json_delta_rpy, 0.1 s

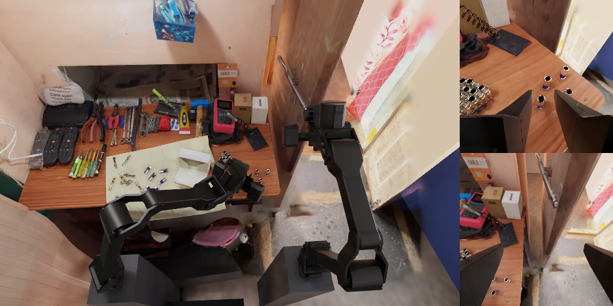R 349 -312 281, 76 -2 -66, 0 -100 2, 86. L 308 -132 76, 62 -54 -57, -62 -78 6, 23. Camera -141 -42 962, 52 -3 -85, -5 -100 1

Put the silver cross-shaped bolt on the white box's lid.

{"left": {"position": {"x": 0.4, "y": 0.3, "z": 5.0}, "rotation": {"roll": 1.8, "pitch": 3.2, "yaw": 0.9}}}
